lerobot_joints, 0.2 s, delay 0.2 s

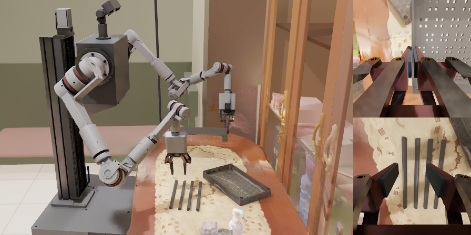R joints 131 -59 -113 -108 59 120 -49, 371 -285 97, 5 18 -98, 100 0 5, 47. L joints -132 -90 132 -84 -46 97 39, 578 71 146, 0 -41 -91, -100 1 -1, 3. Camera 510 -1778 889, -9 93 -34, 100 10 0
{"right_j1.pos": 130.8, "right_j2.pos": -59.4, "right_j3.pos": -113.1, "right_j4.pos": -107.7, "right_j5.pos": 58.9, "right_j6.pos": 119.8, "right_j7.pos": -48.8, "right_grip.pos": 60, "left_j1.pos": -132.4, "left_j2.pos": -89.7, "left_j3.pos": 131.6, "left_j4.pos": -84.3, "left_j5.pos": -46.2, "left_j6.pos": 96.7, "left_j7.pos": 38.8, "left_grip.pos": 4}

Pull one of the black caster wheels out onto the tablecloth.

{"right_j1.pos": 130.8, "right_j2.pos": -65.8, "right_j3.pos": -111.1, "right_j4.pos": -101.1, "right_j5.pos": 60.7, "right_j6.pos": 109.9, "right_j7.pos": -51.8, "right_grip.pos": 62, "left_j1.pos": -112.2, "left_j2.pos": -88.3, "left_j3.pos": 117.1, "left_j4.pos": -96.9, "left_j5.pos": -61.0, "left_j6.pos": 80.8, "left_j7.pos": 52.0, "left_grip.pos": 0}
